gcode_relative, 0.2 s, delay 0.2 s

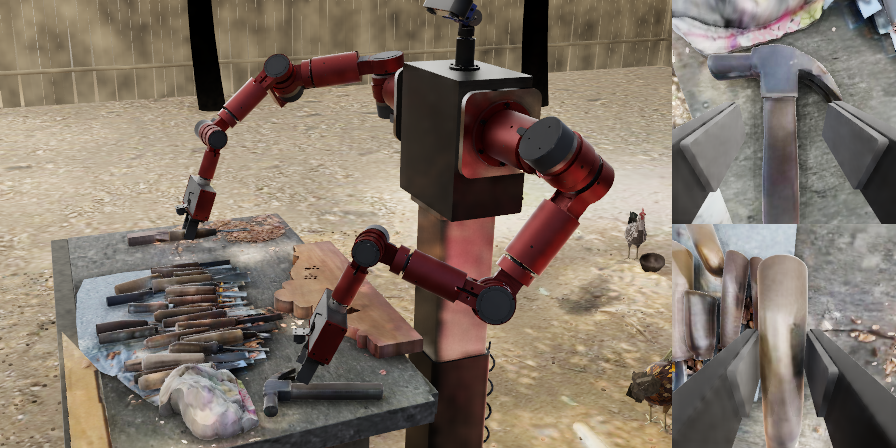R 584 -451 102, 34 1 -94, 1 -100 0, 29. L 490 296 68, 41 -15 -90, -33 -94 0, 58. Camera 910 1612 876, -33 -88 -34, -94 35 0

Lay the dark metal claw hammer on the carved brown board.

T1 G91 G1 X0.0 Y0.0 Z0.0 A0.0 B0.0 C0.0 S0.0
T2 G91 G1 X-0.2 Y0.3 Z-8.7 A0.0 B0.0 C0.0 S57.8
